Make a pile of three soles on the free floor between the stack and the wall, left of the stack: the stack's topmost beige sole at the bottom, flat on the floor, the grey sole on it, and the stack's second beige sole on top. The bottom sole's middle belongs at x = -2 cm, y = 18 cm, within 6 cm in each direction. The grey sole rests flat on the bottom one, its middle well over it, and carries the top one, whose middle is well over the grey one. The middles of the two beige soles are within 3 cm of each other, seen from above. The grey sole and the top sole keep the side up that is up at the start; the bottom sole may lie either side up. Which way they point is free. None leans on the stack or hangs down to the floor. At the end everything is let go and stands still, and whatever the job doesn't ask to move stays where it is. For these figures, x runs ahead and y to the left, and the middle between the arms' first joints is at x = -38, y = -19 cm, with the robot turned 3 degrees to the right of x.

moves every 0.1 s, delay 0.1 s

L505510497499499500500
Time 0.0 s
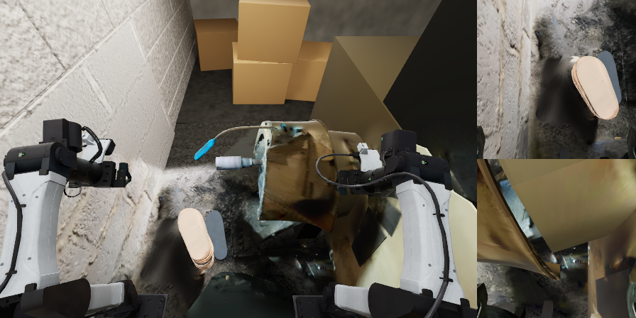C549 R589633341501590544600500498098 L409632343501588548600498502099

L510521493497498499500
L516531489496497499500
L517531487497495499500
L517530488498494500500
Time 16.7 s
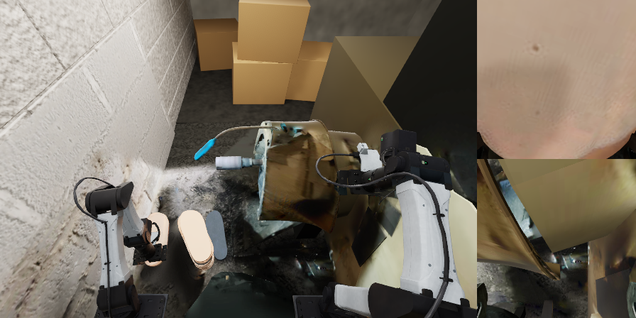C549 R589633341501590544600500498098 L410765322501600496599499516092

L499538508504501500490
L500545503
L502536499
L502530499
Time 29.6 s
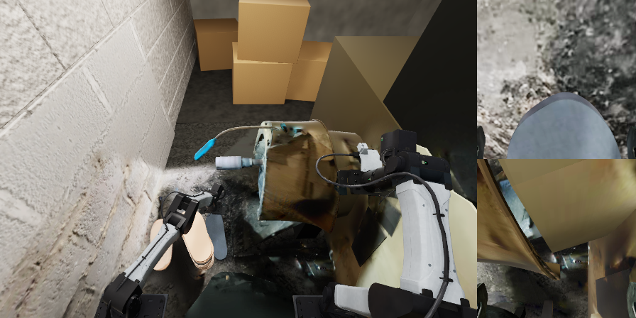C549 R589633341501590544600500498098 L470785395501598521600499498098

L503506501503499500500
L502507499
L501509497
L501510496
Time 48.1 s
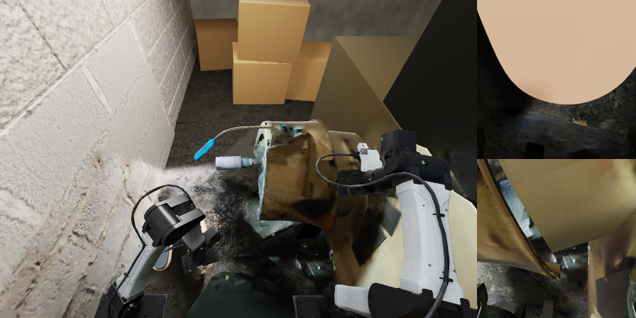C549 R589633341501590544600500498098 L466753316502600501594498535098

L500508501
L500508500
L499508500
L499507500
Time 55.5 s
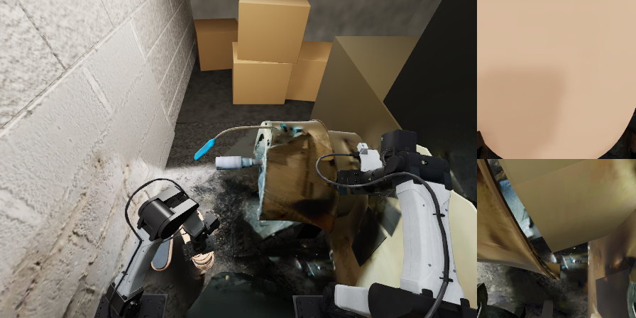C549 R589633341501590544600500498098 L464750326499600499593501537093

L502494503
L502494503
L502494503
L502494503
L503494504
L504494505
L503496504
L502498502
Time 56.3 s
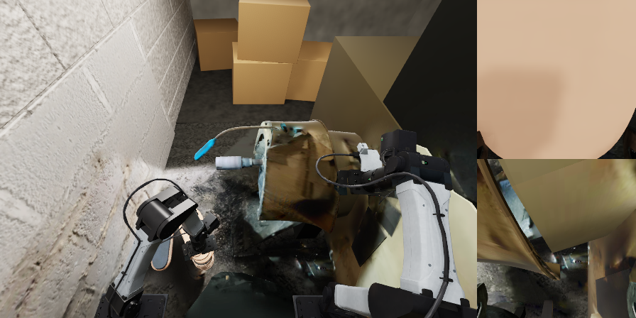C549 R589633341501590544600500498098 L465749327500600500593500537093

L502498502
L502498502
L502498502
L502498502
L502498502
L502498502
L502499502
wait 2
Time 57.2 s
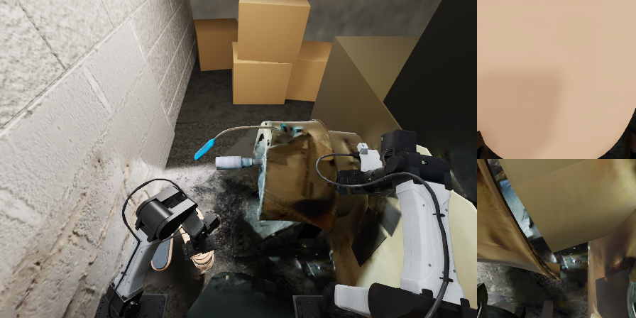C549 R589633341501590544600500498098 L465748327500600501593500537093

hold
L490500500
L479500499500502500490
L465500498500504500490
L460500499501506499490
L460500501502508498490
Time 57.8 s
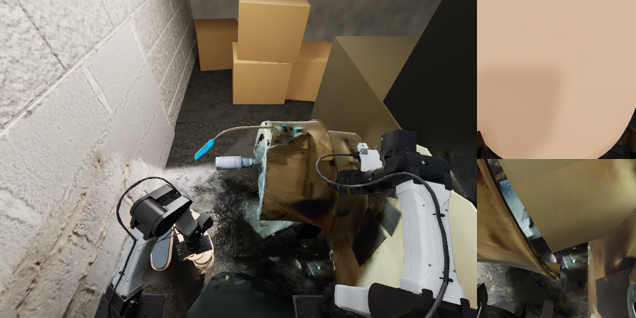C549 R589633341501590544600500498098 L456748326499600499593502538093

L462500503503510498490
L463500504503511498490
L462500504503512498490
L475500505503510498490
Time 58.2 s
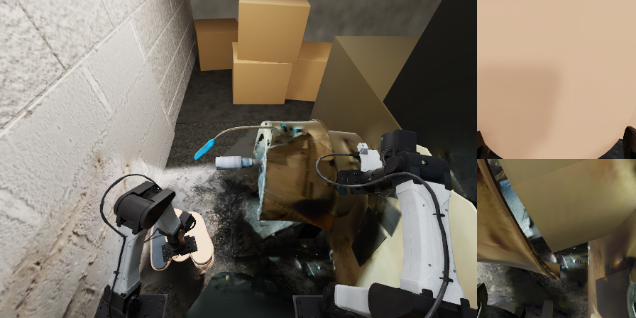C549 R589633341501590544600500498098 L442748325499600498594502534093

L474501504503511498490
L471501504504511498490
L463501502503511499490
L472500503503509499490
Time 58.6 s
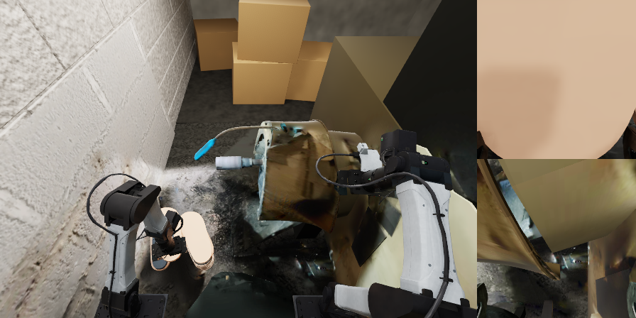C549 R589633341501590544600500498098 L431748324500600498596501529093

L474502505503511499490
L471504505503512499490
L462505503503511499490
L471505501502508499490
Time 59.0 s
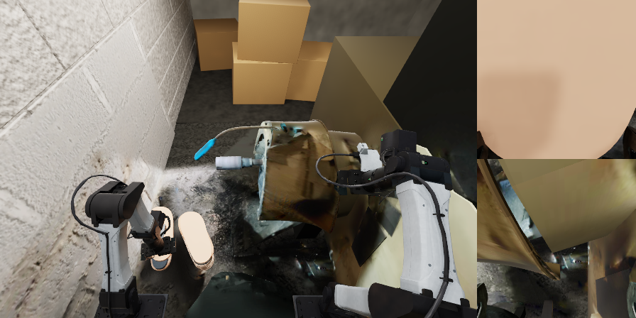C549 R589633341501590544600500498098 L420748325500600500597500524093

L481519500501509499490
L488532499501510499490
L487542499501509499490
L490546501502506499490
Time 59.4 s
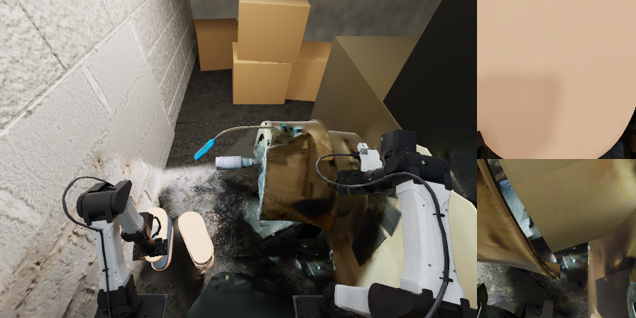C549 R589633341501590544600500498098 L412753324500600499598500519093

L495547507504504499490
L500546509504504499490
L501535508504503499490
L501530505504502499490
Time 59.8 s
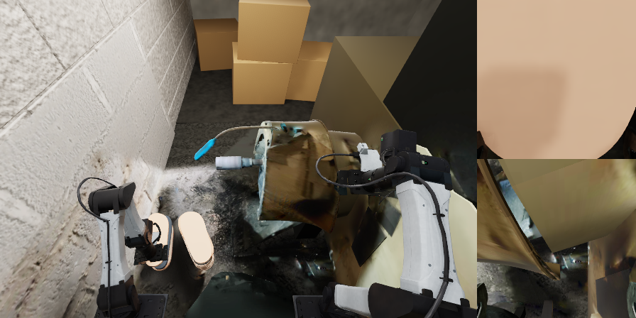C549 R589633341501590544600500498098 L410767324501600498599500516093

L502527505504501499490
L503527500
L503525497
L503519498
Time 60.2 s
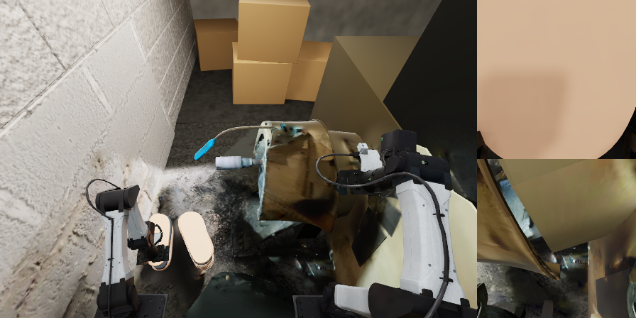C549 R589633341501590544600500498098 L409774326500600501599500516093

L503517499
L503515498
L504516496
L504516494
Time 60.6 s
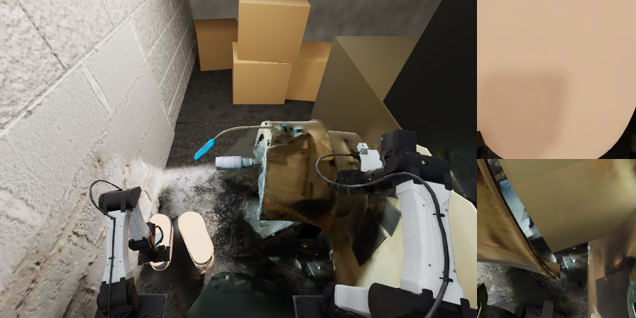C549 R589633341501590544600500498098 L409778327500600502599500516093

L504516494
L504515494
L504512495
L504509494
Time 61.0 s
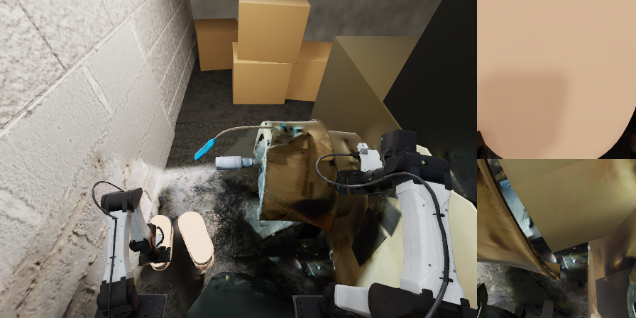C549 R589633341501590544600500498098 L409781326500600502599500516093

L504508494
L504507494
L504507494
L504508493
L504508493
L504507493
L505507493
L505507493
L505507493
L504507493
L505507493
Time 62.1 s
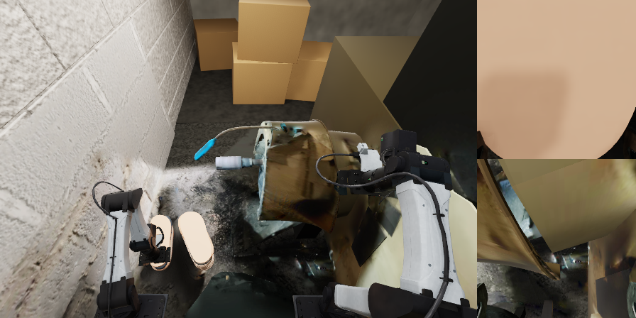C549 R589633341501590544600500498098 L409781327500600502599500516093

L504506494
L503505496
L503505496
L503505496
L503505496
L503505496
L503505496
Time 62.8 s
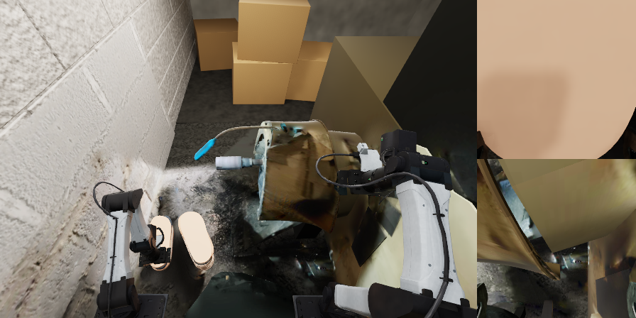C549 R589633341501590544600500498098 L409782326500600502599500516093

L503504496
L502502499
hold
hold
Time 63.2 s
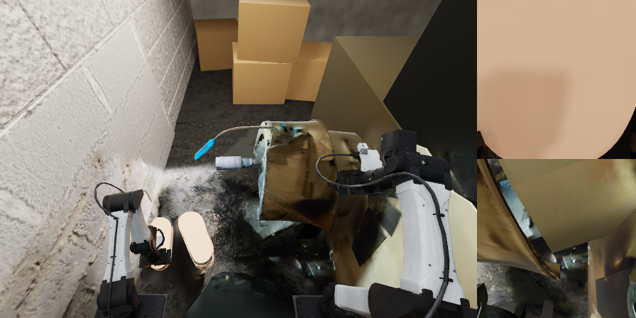C549 R589633341501590544600500498098 L409783325500600501599500515093

hold
hold
hold
hold
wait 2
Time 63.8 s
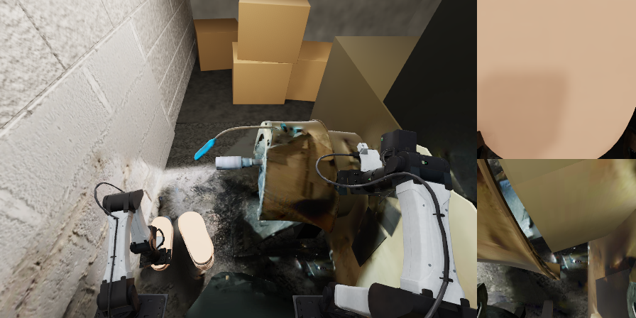C549 R589633341501590544600500498098 L410783325501600502599499515093

hold
L500500499500500500514
L500500499500500500507
L500500499500500500506
hold
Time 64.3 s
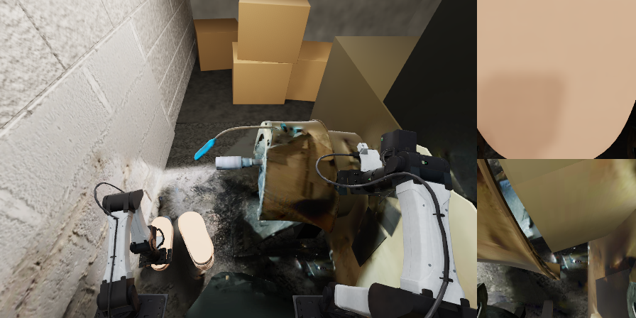C549 R589633341501590544600500498098 L409783326501600502599499515098

L501500497
L501500497
L502491492
L503483487
L503462487
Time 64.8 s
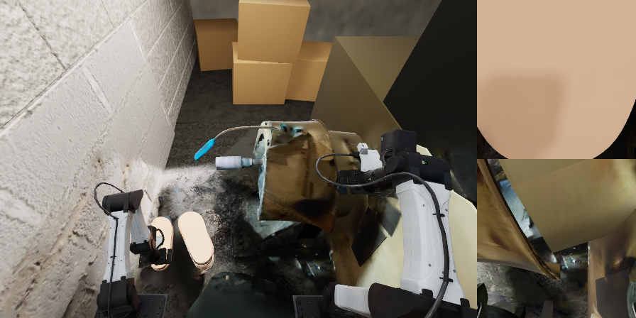C549 R589633341501590544600500498098 L410782324501600502599499515098

L501445498
L499432512503500501500
L499428514503500501500
L502439505
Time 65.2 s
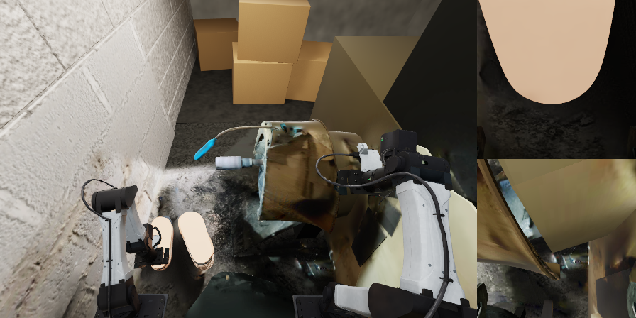C549 R589633341501590544600500498098 L410765323501600503599499515098

L505451494496500500500
L505473488494500499500
L505487486493500499500
L505495488494500499500
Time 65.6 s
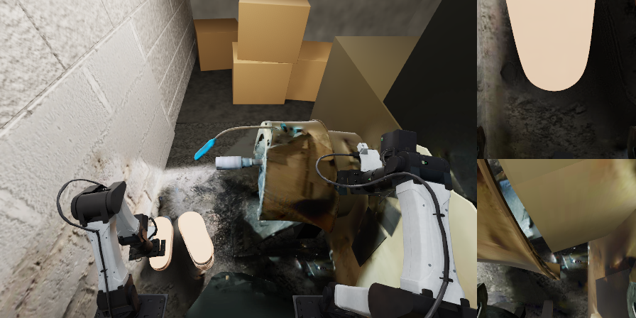C549 R589633341501590544600500498098 L410751325500600505599499515098

L503496494497500500500
L503496498
L502496499
L502496500
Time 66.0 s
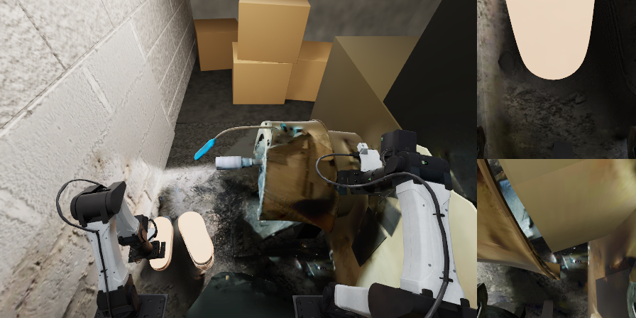C549 R589633341501590544600500498098 L410751322501600501599499515098

L502496500
L502496500
L502496500
L502496500
L502496500
L502496500
L501496501
L500497502
L499498501
hold
